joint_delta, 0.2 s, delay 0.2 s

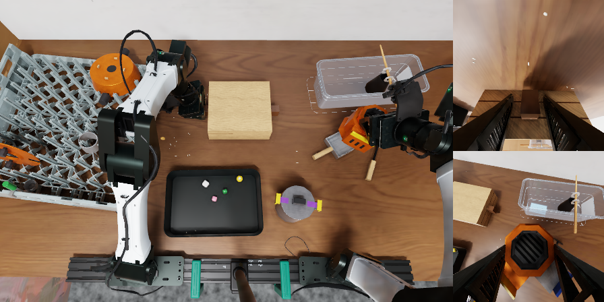R joints -19 77 67 -45 -21 -27, 344 -315 214, 62 15 -77, 23 -97 0, 68. L joints -10 137 113 -62 21 -100, 464 118 33, 1 -35 -94, 100 1 0, 44. Camera 64 35 789, 33 1 -94, 1 -100 0

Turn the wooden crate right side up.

R500500500500500500459 L500502505497500500456
